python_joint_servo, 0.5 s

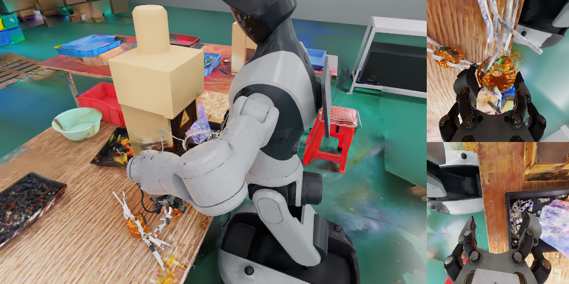R joints -142 -12 110 -131 -57 -39 27, 195 -223 147, 5 52 -85, 100 -8 1, 99. L joints 71 11 -49 -123 33 -46 -36, 220 359 205, -9 -23 -97, -98 -18 13, 75. Camera -109 819 951, 28 -73 -63, -93 -37 1
right.servo_j([-2.475, -0.210, 1.926, -2.282, -0.993, -0.686, 0.468])
right.gripper.move(0.099)
left.servo_j([1.234, 0.198, -0.848, -2.140, 0.583, -0.811, -0.633])
left.gripper.move(0.075)

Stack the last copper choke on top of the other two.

left.servo_j([1.284, 0.238, -0.923, -1.969, 0.439, -0.802, -0.636])
left.gripper.move(0.034)
